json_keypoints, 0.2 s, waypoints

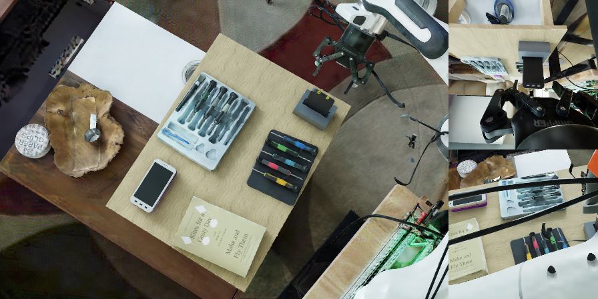R 455 -349 370, -13 77 -63, -98 -17 -1, 88. Camera 331 192 1643, 16 -17 -97, -74 -68 0
{"arm": {"points": [470.9, -441.2, 445.3, 508.0, -339.9, 370.0, 401.9, -358.7, 369.4]}}

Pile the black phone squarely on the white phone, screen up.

{"arm": {"points": [465.8, -426.1, 425.7, 504.3, -327.4, 347.9, 398.1, -344.3, 348.2]}}
